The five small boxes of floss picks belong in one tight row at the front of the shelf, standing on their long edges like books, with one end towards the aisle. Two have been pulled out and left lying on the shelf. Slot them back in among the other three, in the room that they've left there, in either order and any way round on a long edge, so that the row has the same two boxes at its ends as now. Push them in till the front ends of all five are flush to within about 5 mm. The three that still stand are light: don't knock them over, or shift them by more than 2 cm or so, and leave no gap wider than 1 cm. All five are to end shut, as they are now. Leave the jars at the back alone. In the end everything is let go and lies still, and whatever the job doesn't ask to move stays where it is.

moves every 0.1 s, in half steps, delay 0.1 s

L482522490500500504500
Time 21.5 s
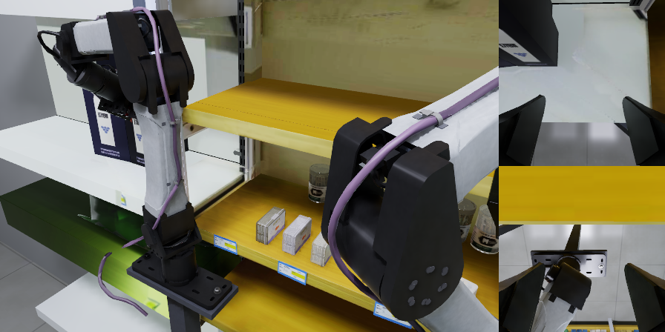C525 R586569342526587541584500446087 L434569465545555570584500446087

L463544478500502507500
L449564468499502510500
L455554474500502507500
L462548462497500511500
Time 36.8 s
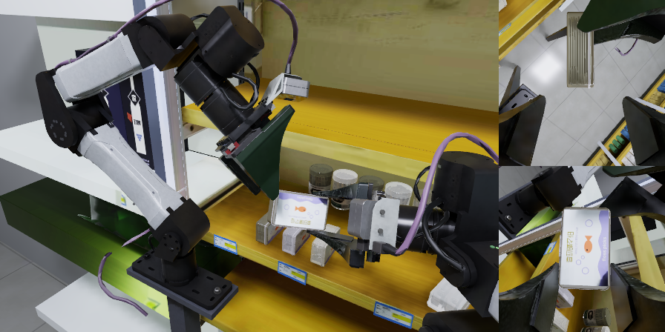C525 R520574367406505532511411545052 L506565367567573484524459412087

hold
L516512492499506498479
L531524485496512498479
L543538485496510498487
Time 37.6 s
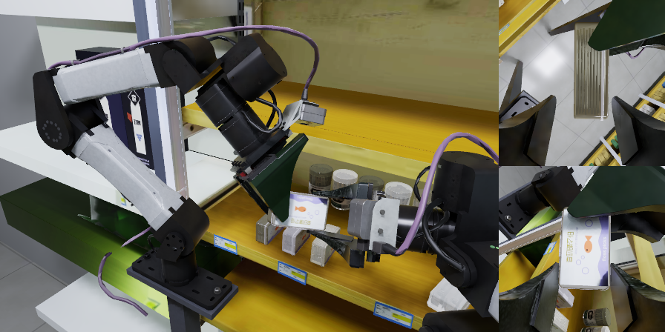C525 R520574367406505532511411545052 L511575367562576483524461411057

L512494493497504492461
L509492492497504492475
L505496497500502496490
L505496497500502496490
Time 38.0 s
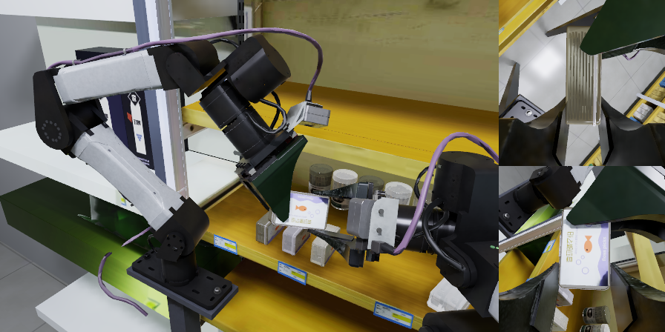C525 R521574367406506534511411545052 L512575366563575481523459412029

L505496497500502496490
R499498498500498500532 L505496497
R499498498500498500532 L505496497
R499500498500498500524 L505494497
R499506498 L505492497
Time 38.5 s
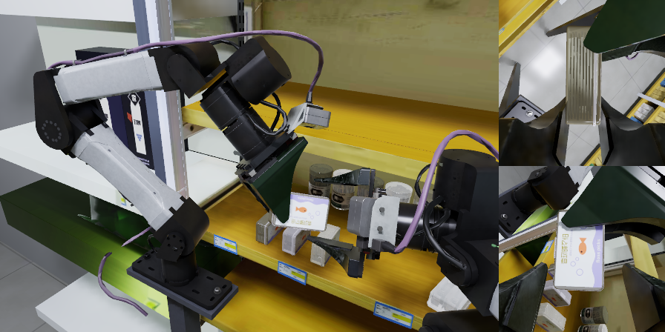C525 R521573367406505534511411544082 L512575366563575482523459412029

R499508498 L503492498
R500508500 L502494499
R500508500 L500494500
R511508498 L472490496500496500490
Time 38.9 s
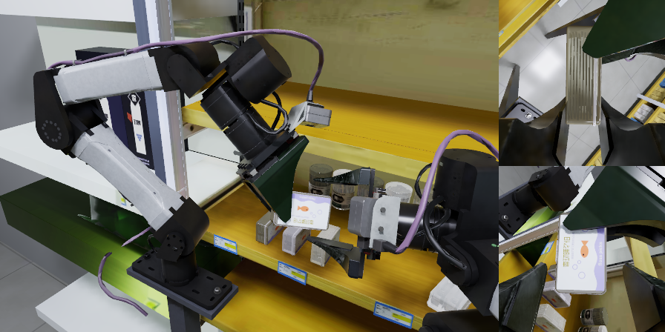C525 R521573367406505533511411544083 L513575366564574481522459412029

R520506494 L443482491
R526506493 L424480491500492500490
R526478486490508504500 L448506518508472505490
R525446480485512507500 L481536545515454509490
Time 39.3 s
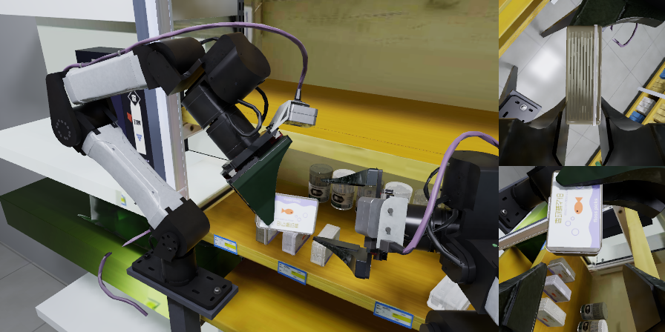C525 R524573367407505536512411545083 L504572360565572475513456411029

R521442480485512507500 L505548553518450510490
R518444484476516510500 L508562554522452512490
R518450487465520512500 L507566550524456511490
R519446488464522513500 L506566548525458510490
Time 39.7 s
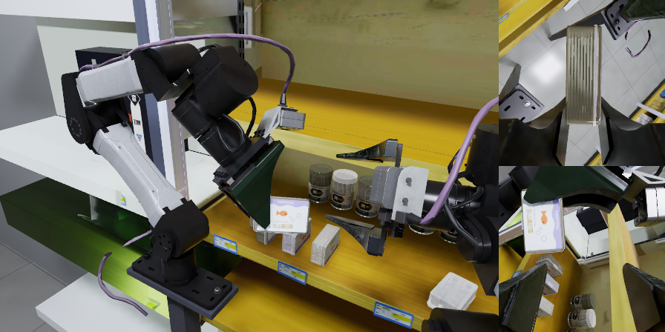C525 R527561365409503541517412544083 L505577365566574490530461413029

R522438498463528516500 L506564548527458509490
R524446511455532519500 L507560550528458506490
R526452519453532520500 L507558550526460505490
R528448525453534520500 L507558550528460504490
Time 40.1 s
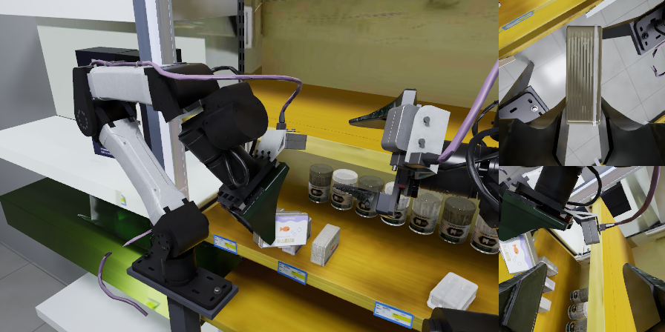C525 R528547362413502548526416549083 L507587369563577507545471416029

R529446527454536521500 L507554550527460502490
R528446530457534522500 L508550547526462500490
R530444533460536523500 L508548547527462497490
R533444538460538523500 L506548548527462495490
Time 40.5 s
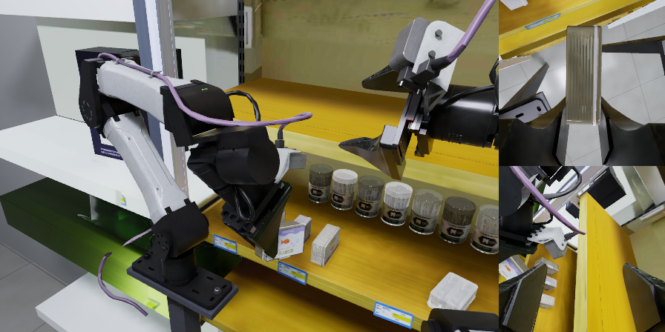C525 R530533363418502557538426556083 L507596373558578524559481421029

R532444536463538523500 L505548549527464495490
R533442541464538525500 L499546555527464495490
R535444544465540524500 L494542558527464495490
R536446546467540523500 L490538560527466495490
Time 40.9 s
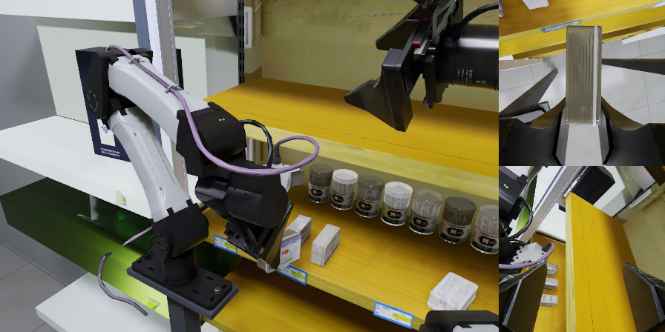C525 R532520365425501566551437559083 L508604377553576539570488429029

R533468541471534518500 L491526553526472496490
R529496531477526512500 L486520556526474496490
R523516521484520508500 L480518559526476496490
R516516514487514506500 L475518563528478499490
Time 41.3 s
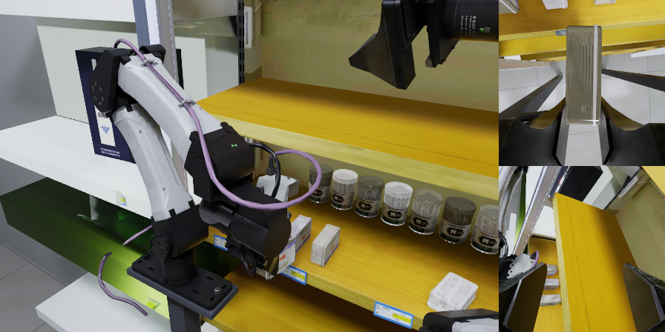C525 R535513369432502573561447559083 L507611381547572550578492438029

R514512515490512504500 L474516561528480499490
R513512513492510503500 L478510556526482500490
R513510513492510503500 L481504552526486500490
R509510511494508501500 L481498549522490501490
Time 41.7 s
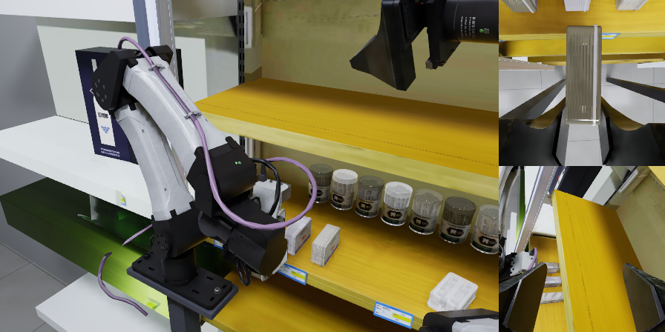C525 R535513369433503574563449558083 L505614384544570556582494443029

R509508511496508500500 L480496550522492501490
R505506508 L476496553520494502490
R501504506 L476494553519496500490
R499502503 L478494552519496500490
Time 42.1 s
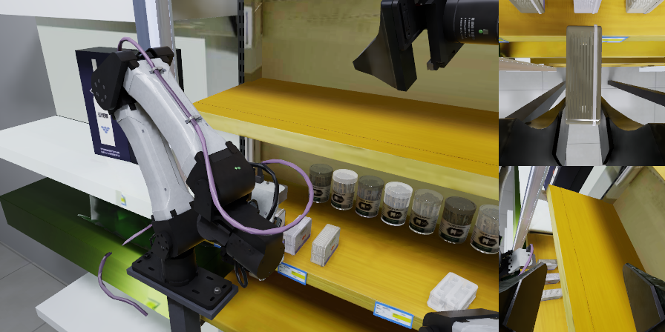C525 R537514371437504578566450556083 L504616386543570558583494445029

R496502500 L482492547521496503490
R496500498 L484490543522496505490
R496500498 L485490540522498505490
L484490538522498505490
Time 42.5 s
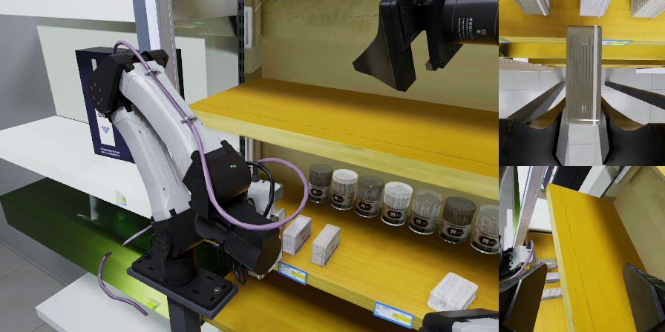C525 R537514371437505578566450556083 L503616387543569558584492446029

L484490538520500506490
L484490538520500506490
L483490537520500506490
L483490529517500508490
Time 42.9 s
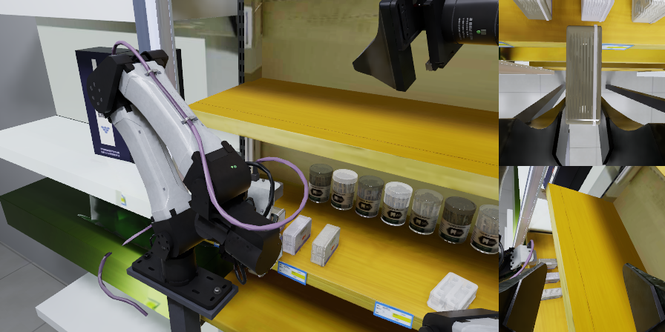C525 R537514371437505578566450556083 L504616389544567560584493446029

L483494522513500509490
L486496516509500506490
L489498509506500506490
L493500504
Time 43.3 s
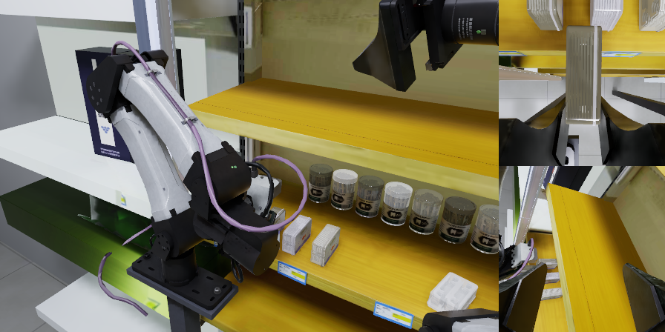C525 R537514371437505578566450557083 L502615392542564564584499446029

L496502500
hold
hold
hold
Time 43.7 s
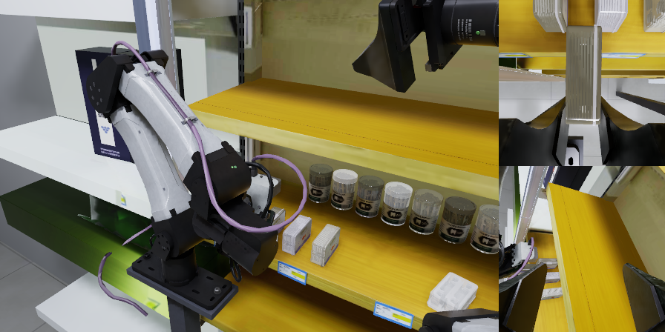C525 R537515371437505578566450557083 L501615393541564565584500446029

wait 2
L501508502
L500514504497498499490
L501518506
L507518503495498496490
L511512498494500494490
L516508499494500494490
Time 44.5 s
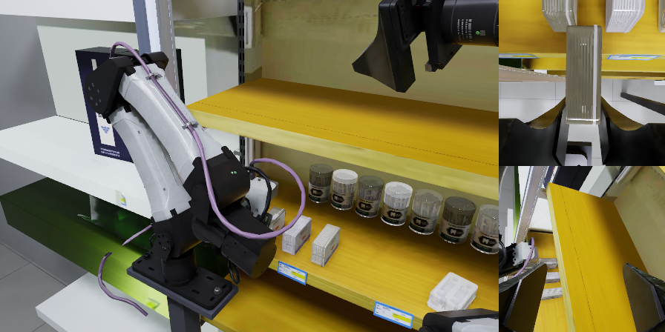C525 R537515371437505578566451557083 L500617395539564566585503447029

L522504501494500494490
L523502502494502494490
L521500496496504493490
L519500493496506493490
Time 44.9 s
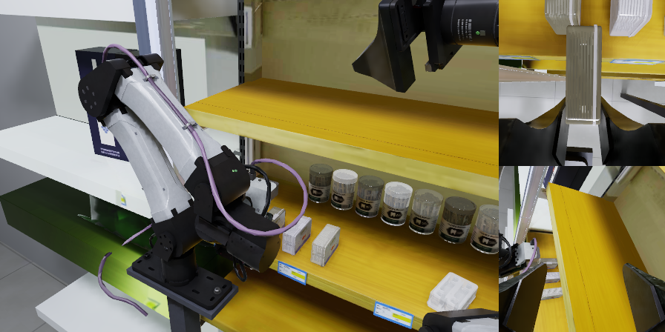C525 R537515371437505578566451557083 L500618397538565566586502449029

L516498492496504493490
L516498492496504493490
L516498492496502493490
L513498494497502495490
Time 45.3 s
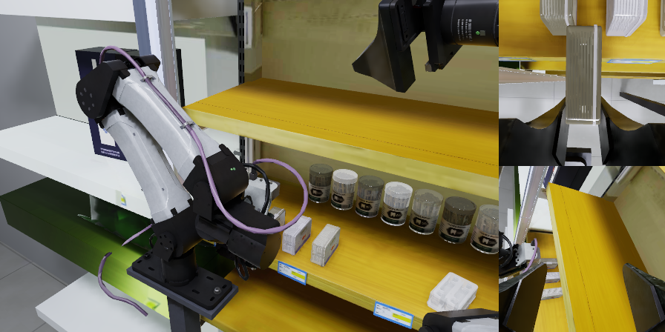C525 R537515371437505578566451557083 L501618396540565565585501447029

L510500496
L506500499
hold
hold
